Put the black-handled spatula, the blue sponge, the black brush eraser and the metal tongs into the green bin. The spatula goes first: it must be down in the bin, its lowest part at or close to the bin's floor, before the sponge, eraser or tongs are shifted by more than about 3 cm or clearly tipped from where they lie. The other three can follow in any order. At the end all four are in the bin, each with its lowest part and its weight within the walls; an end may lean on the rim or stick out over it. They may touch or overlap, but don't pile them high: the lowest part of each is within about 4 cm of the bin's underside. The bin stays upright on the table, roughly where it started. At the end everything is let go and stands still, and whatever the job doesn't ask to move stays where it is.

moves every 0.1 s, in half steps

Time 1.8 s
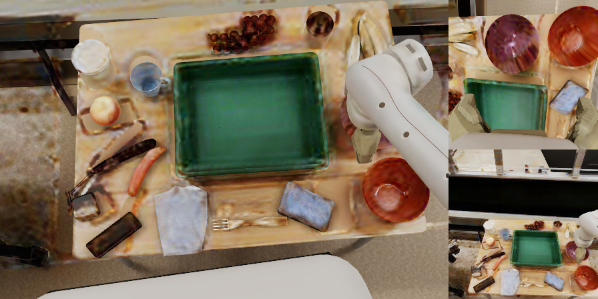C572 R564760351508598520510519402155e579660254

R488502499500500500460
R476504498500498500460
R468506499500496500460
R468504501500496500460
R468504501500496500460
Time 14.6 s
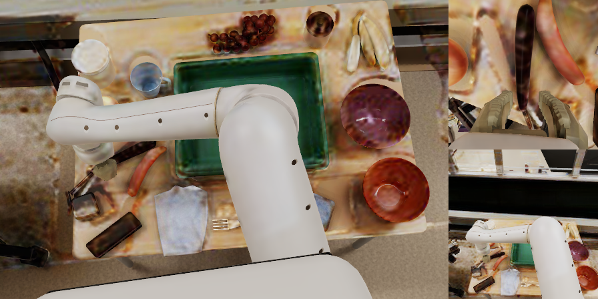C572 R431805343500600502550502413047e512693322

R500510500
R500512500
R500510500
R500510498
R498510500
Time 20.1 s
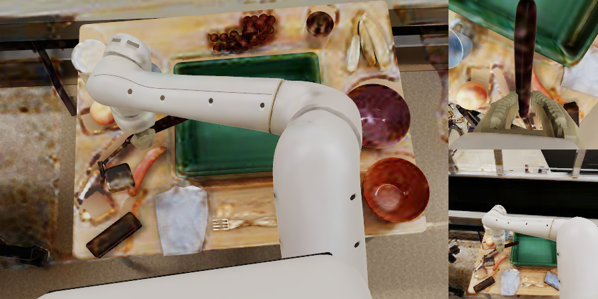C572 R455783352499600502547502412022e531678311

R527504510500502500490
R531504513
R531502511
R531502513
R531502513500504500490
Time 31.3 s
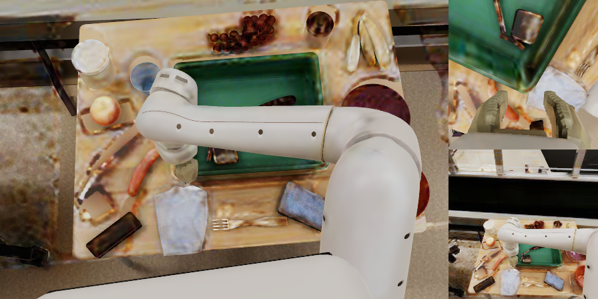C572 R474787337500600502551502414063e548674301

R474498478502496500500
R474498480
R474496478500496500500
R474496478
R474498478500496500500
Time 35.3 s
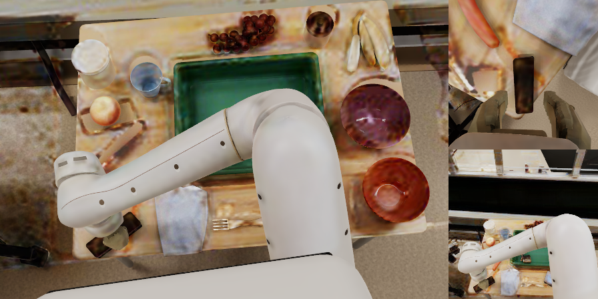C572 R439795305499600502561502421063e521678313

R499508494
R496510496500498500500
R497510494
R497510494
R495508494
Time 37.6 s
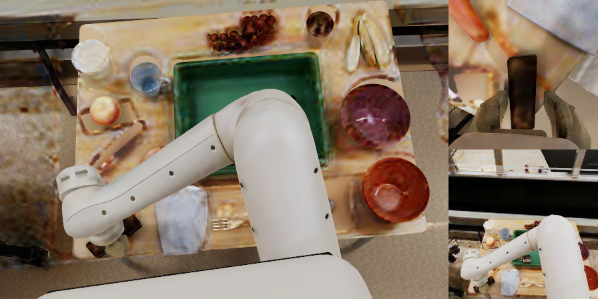C572 R437808302499600502562502422063e515686318

R502510500500498500460
R500504500500498500460
R500500500500500500460
R502500500500500500460
R502500500500500500461
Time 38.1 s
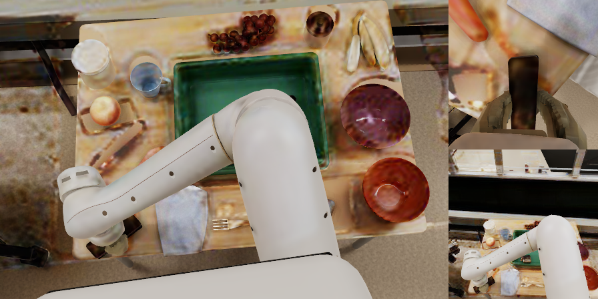C572 R437809302499600502563503422040e515687319

R502500500500500500461
R500486500
R500472500
R500446500
R500428500
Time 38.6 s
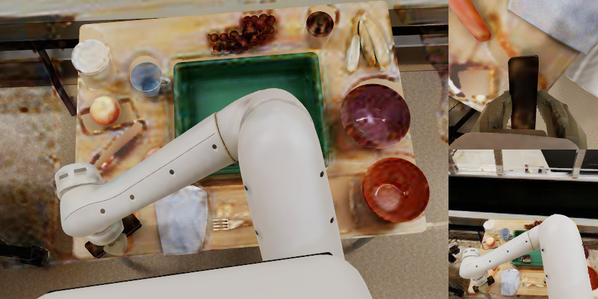C572 R437802302499600502563502423040e517683316

R498408504
R498394504
R496430504
R496474504
hold
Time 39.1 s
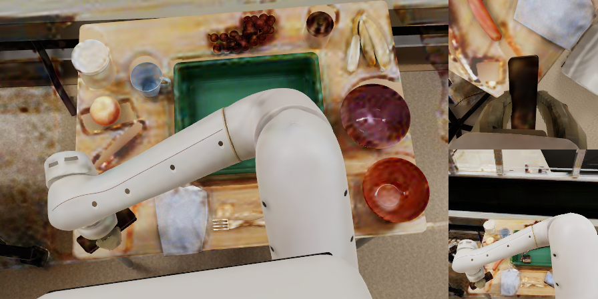C572 R437787302499600502563503422040e521674310

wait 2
R507480511500504500490
R516462523500506500490
R520470530
R518484526500506500490
R520492524500506498490
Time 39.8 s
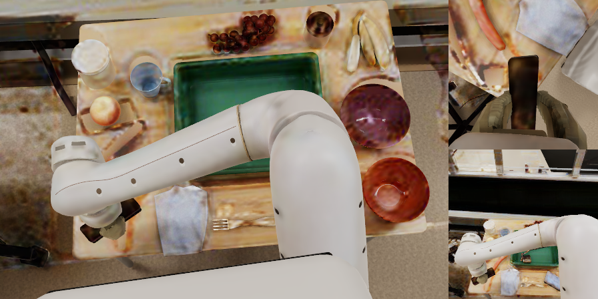C572 R441782307499600502560502420040e526671307

R520494526
R520494526500504500490
R520494526500506500490
R520494526500506500490
R515496517
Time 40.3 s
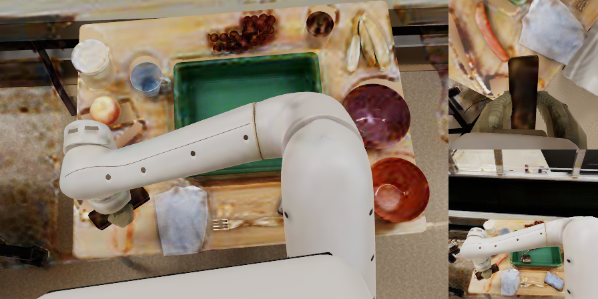C572 R445780313499600502558502418040e530670306

R516498519500504500490
R518500522500504500490
R520500526500506498490
R520500526500506498490
R520500526500506500490
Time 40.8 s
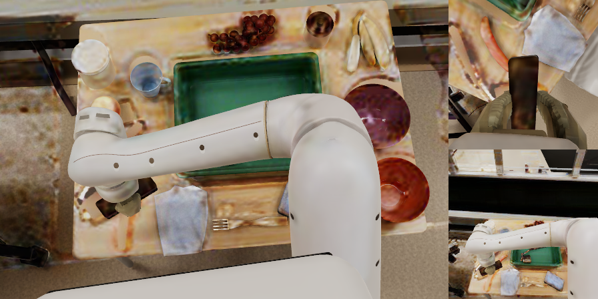C572 R449780318500600503555502416040e533670305

R522500526
R522500526500506500490
R518502520
R518502520500504500490
R518502522498504500490
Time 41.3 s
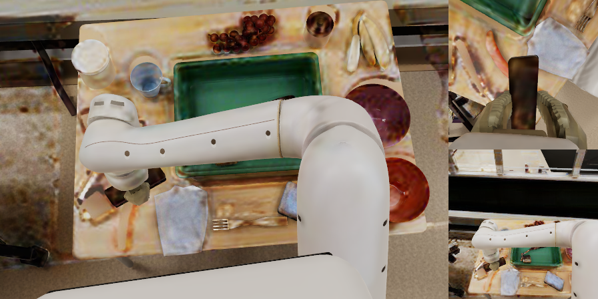C572 R453779324499600503552503414040e536670304

R522502526498506500490
R522504526500506498490
R522504524500506498490
R520502524500506500490
R522502526500506500490
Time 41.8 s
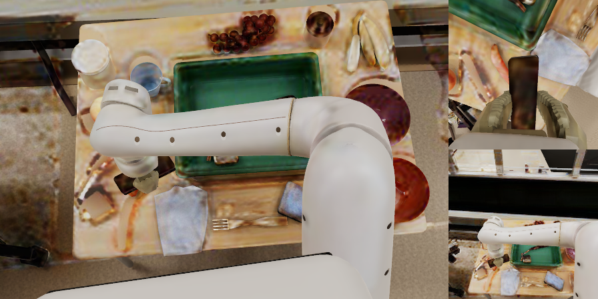C572 R457779330499600503548503412040e539671303

R518504522
R518504522500504500490
R520502522500506500490
R522502524498506500490
R520504524498506500490
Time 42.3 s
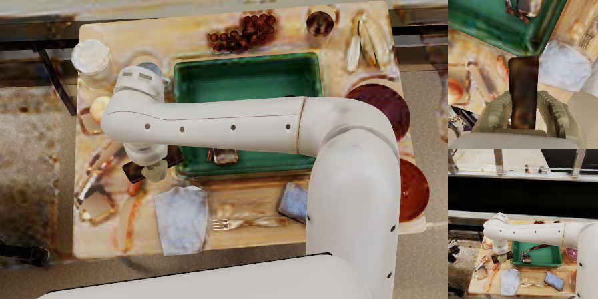C572 R461779335499600503545503411040e541671303

R520504526500506498490
R522502526500506498490
R520502526500506500490
R518504520
R518504520500504500490
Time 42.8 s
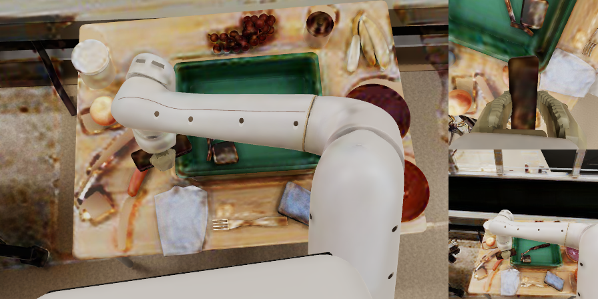C572 R465779341500600503541503409040e543672302

R520504522500506500490
R522504524500506500490
R522502524498506498490
R522502524498506498490
R520504526500506500490
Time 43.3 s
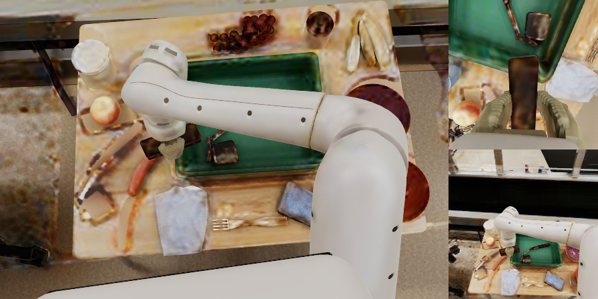C572 R470779347500600503536502407040e544673303

R520504524
R518504520500504500490
R518504520500506500490
R520502524498506500490
R522502524498506500490
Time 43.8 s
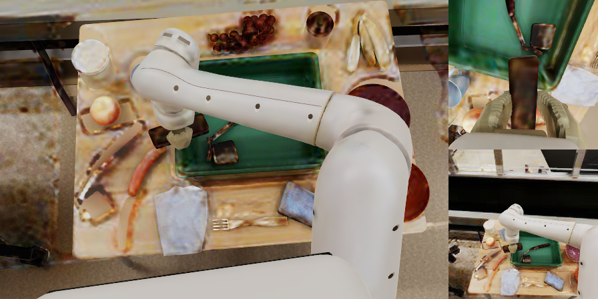C572 R474779353500600502533502406040e545674303

R520504524500506500490
R520504524500506498490
R522504524
R520504524500504500490
R516504519
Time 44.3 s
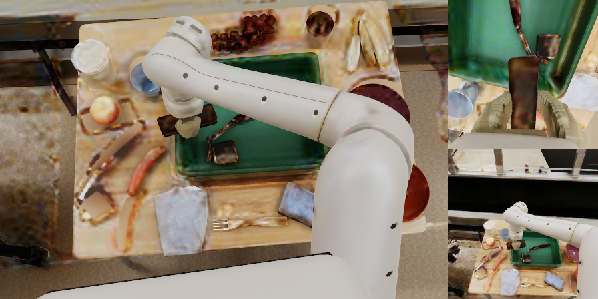C572 R478779358500600503529503404040e546676303

R518504520500506500490
R520506522498506500490
R522508524498506498490
R520508524500506498490
R518506524
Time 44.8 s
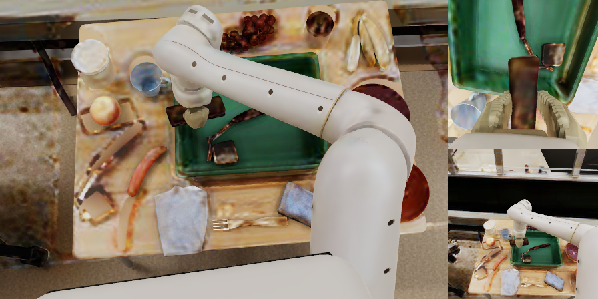C572 R482780363500600502525502403040e546677304

R520506526500504500490
R520508526500506500490
R516508519e494498505
R515512517500504500490e492498505
R514512521
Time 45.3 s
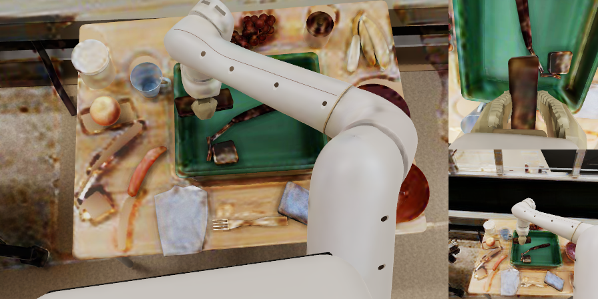C572 R487781370500600503521503402040e546678306

R516514521500504500490
R516518521498506500490
R516518521
R516518519500504498490
R516518519
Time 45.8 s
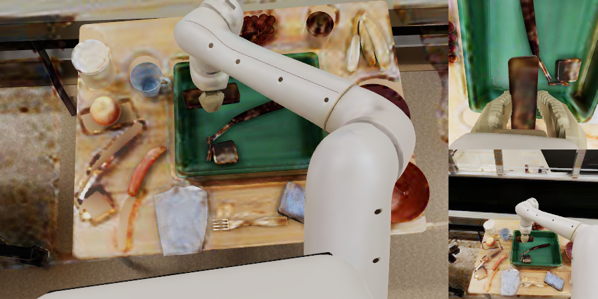C572 R491785375500600502517502402040e546681308

R513516517500504500490
R511520515
R509526513500504500490
R509530513
R509530513500504500490
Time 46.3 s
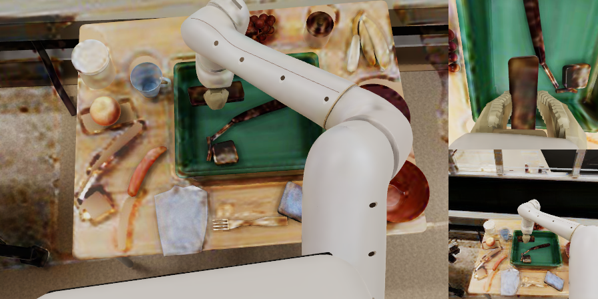C572 R493790378500600502514502401040e546685310

R509530513
R509530513500504498490
R507526511
R503526506
R502526504
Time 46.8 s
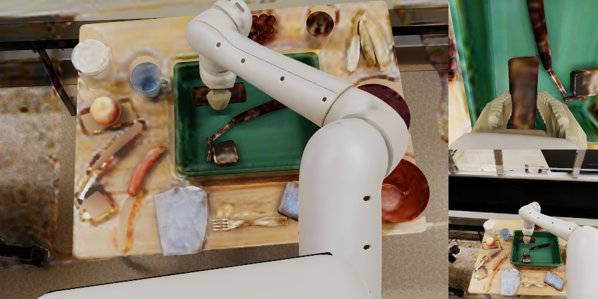C572 R495796380501600502512502401040e545689312

R502526502
R502522502500502500490
R502520502
R502520502
R502518502
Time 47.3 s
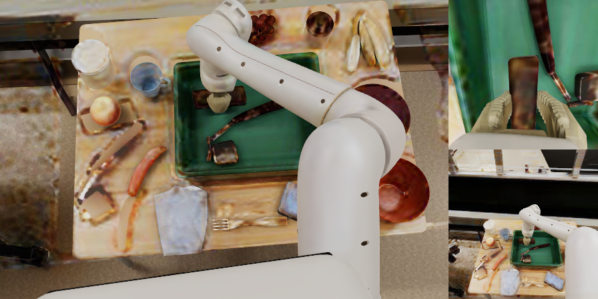C572 R495800380501600502512502401040e545691313

R502516502
R502514502
R502512502
R502512502
R502514502
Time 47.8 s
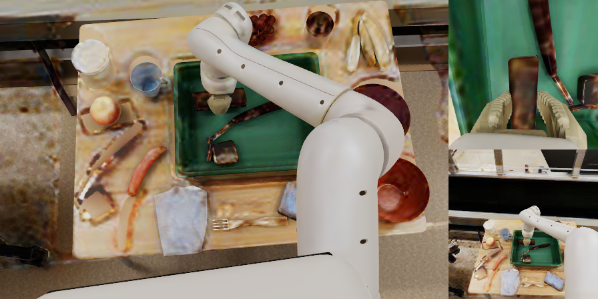C572 R495803380501600502512502401040e545693313

R502514502
R502514502
R500512502
R500512502
R502512502
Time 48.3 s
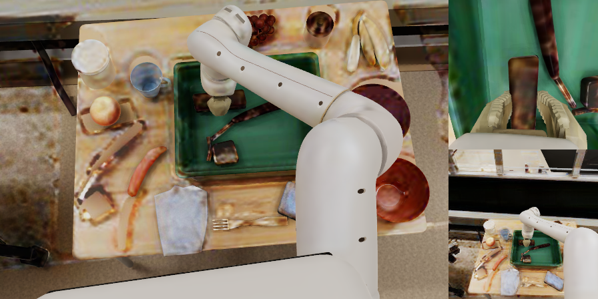C572 R495805380501600502512502401040e545694314

R502514502
R502514502
R502510502502500500516
R502506502502500500516
R502504500500500500514
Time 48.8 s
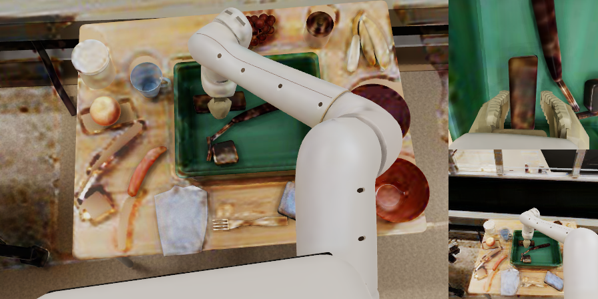C572 R495807381500600502512502401054e545695314

R500504500
R500504500
hold
hold
R502480498
R502458496
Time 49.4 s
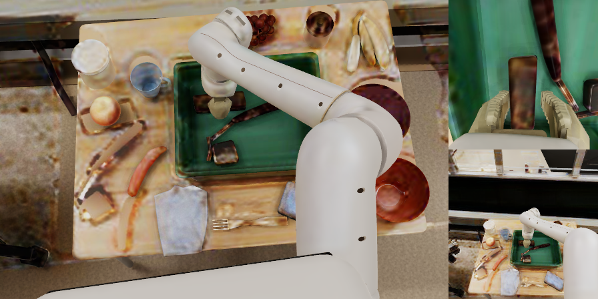C572 R495805380501600502511502401055e546694313

R506430478
R507416460500502500500
R509436463500502500488
R508466471500500500488
R506484470500500500493
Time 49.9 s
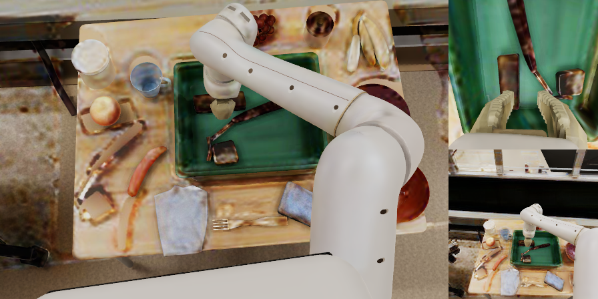C572 R497792373501600502511502401043e550684307

R506484472
R504482474
R504482474
R504482472
R504488482
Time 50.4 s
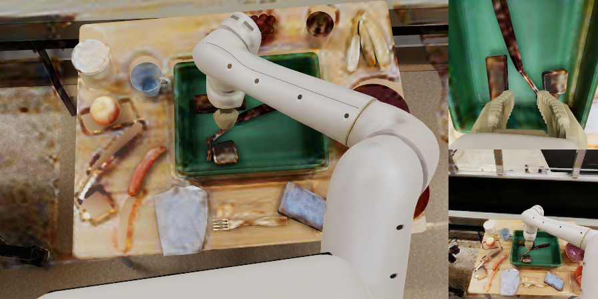C572 R499789367501600502511502401043e553680302

R504492480
R502494474500502500500
R505492470
R506492470
R506492470
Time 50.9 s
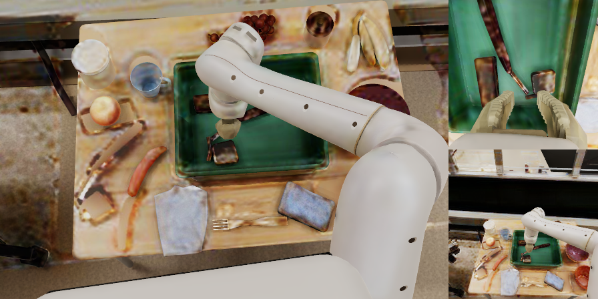C572 R500788361501600502510502400043e556677299

R506492470
R506494472
R504494480
R504496478
R504496474500502502500
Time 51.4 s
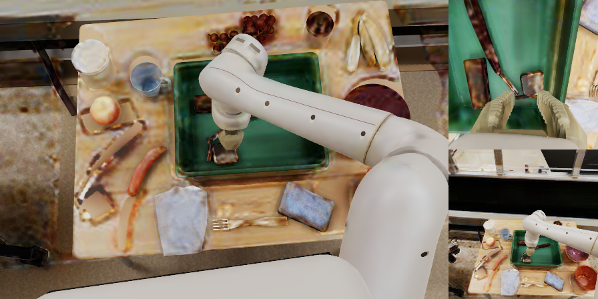C572 R501787355501600502510502400043e559675295

R506498470
R506498470
R505496470
R506496470
R506496470
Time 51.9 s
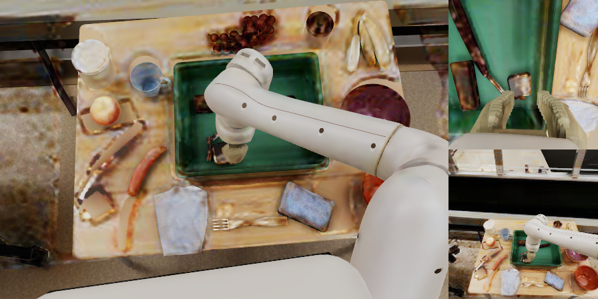C572 R503787347501600502509502400043e562672290

R504498478
R504498478
R504498474
R506496470
R506496470500502500500
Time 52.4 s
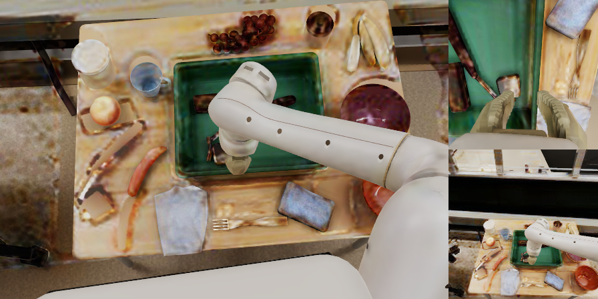C572 R505787341501600502508502400043e564670286

R506498470
R505498470
R505498468
R504496478
R506498478
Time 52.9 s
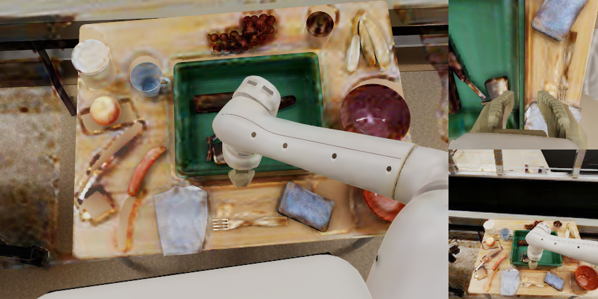C572 R506787334501600502508502400043e566668282

R504500474
R506500470
R505500470
R506500470500502500500
R506500470
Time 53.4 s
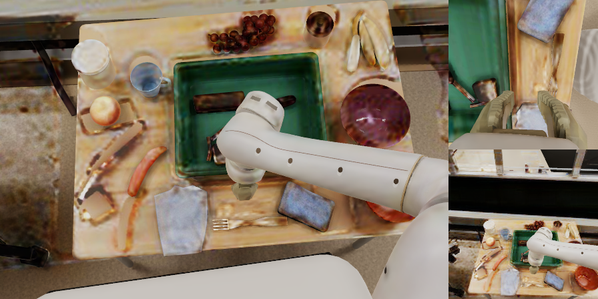C572 R508788327501600502507502400043e568666278

R506500470
R504498478
R504502478
R504506476
R506508472
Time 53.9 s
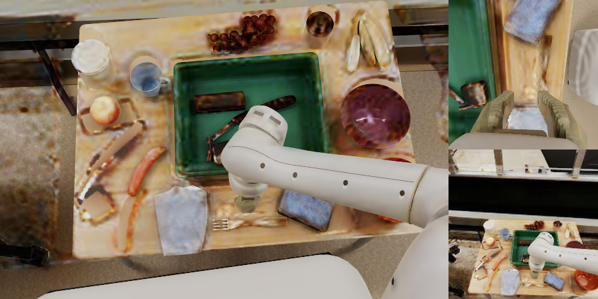C572 R509789321501600502507502400043e570665274

R506508472
R506508472
R506508474502502500500
R506508476
R506504480
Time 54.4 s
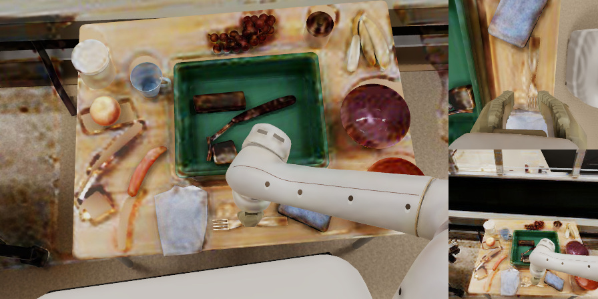C572 R511792315501600502506502400043e571664271

R503508486
R501512490
R501516490
R501516490
R501514490
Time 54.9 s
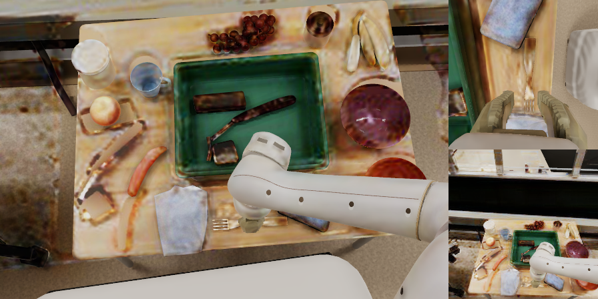C572 R511795312501600503506503400043e572665271

R503512492
R502512494
R502512494
R503510492
R503510492
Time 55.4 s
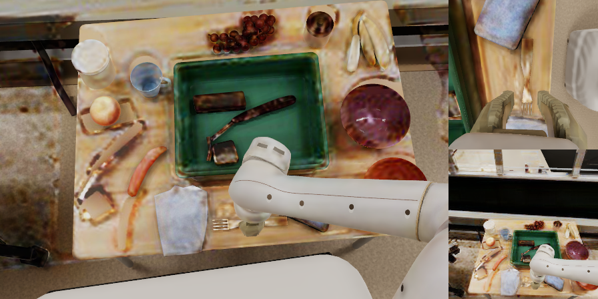C572 R511797311501600503506503400043e572666272

R502510494
R502510494
R502510494
R502510494
R502510494
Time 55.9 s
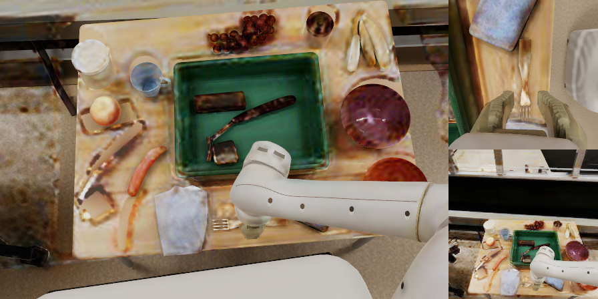C572 R512799310501600503506503400043e573667272

R503510492
R501510492
R500508496
R500504498
hold
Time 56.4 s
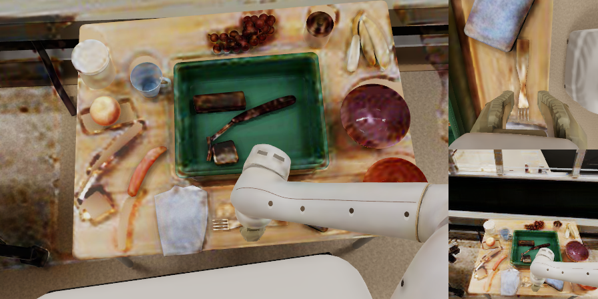C572 R512801309501600503506503400043e573668273

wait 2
R502504498
R502508498
R500510498
R500512500
R500512500
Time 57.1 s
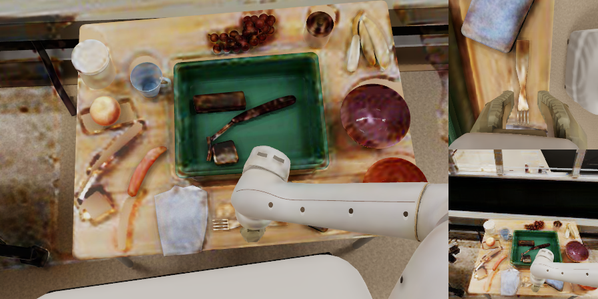C572 R512803309501600503506503400043e573669274

R500510498
R500510498
R500510500
R500510500
R500506500
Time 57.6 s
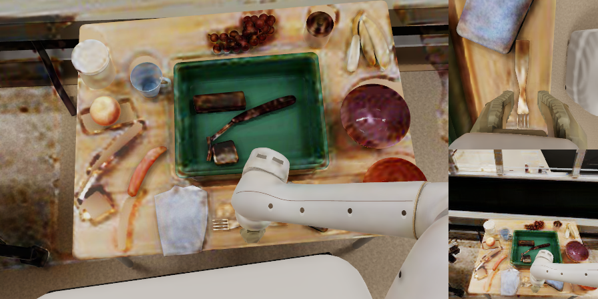C572 R512805309501600503506503400043e573671276

R500506500
R500510500
R500512498
R500510498
R500510500
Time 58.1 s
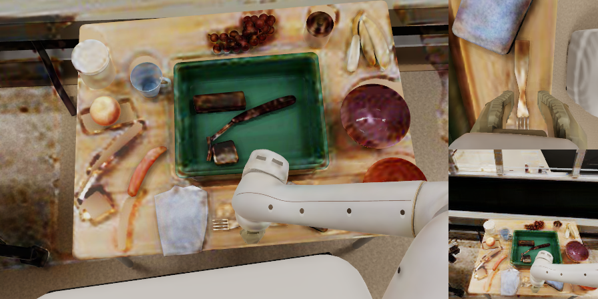C572 R512807309501600503506503400043e574672277

R500510500
R500510500
R500506500
R500508500
R500508500
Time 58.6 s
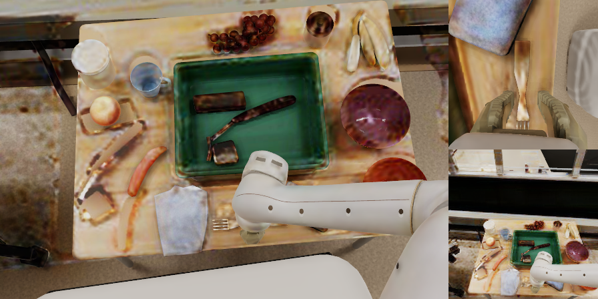C572 R512809309501600503506503400043e574674278

R500508500
R500510500
R500500500
R500500500
R500498498
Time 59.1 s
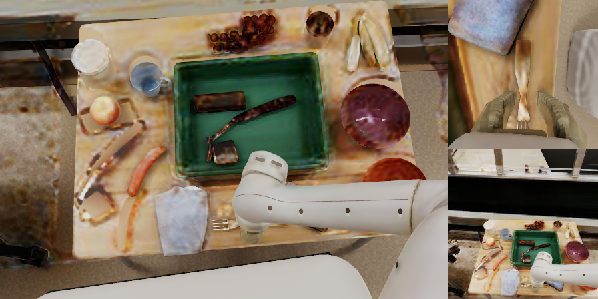C572 R512810309501600503506503400042e574674278

R500500500
R500500500500500500460
R502500500500500500460
R500500500500500500472
R500500500500500500484
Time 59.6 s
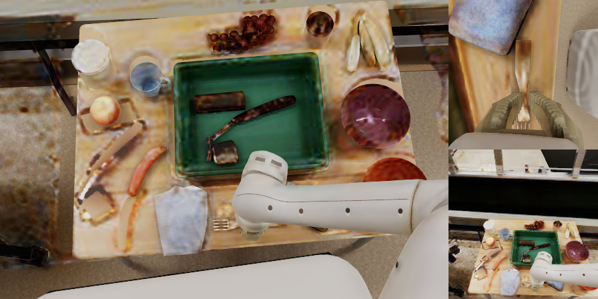C572 R512810309501600503506503400017e573673278

R500500500500500500484
R500500500500500500484
R500486500
R500472500
R500444502
R500426502
R501406506
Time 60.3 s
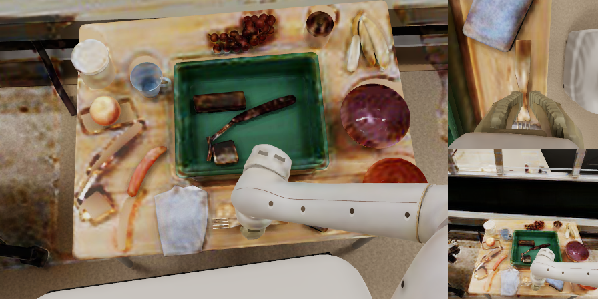C572 R512798309500600502506502400017e573667272

R501396506
R499432506
R500476504
hold
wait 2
R503498512
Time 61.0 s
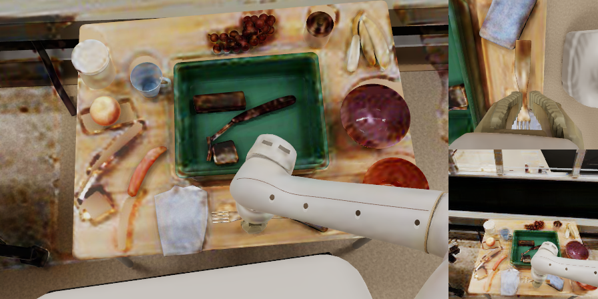C572 R512788310501600503506503400017e572660264

R508498523
R510500529
R508500525500502500490
R508500527
R510500527
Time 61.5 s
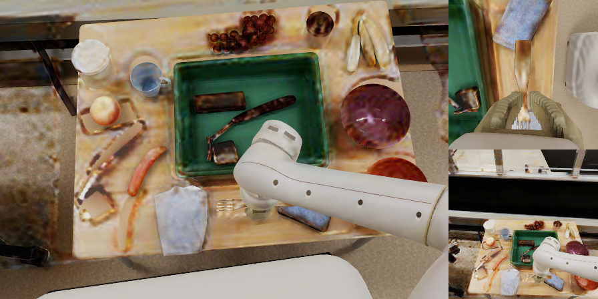C572 R514787316501600503506503400017e572662266

R510502529500502500490
R508502529
R508502529
R510500529
R510500529498502500490
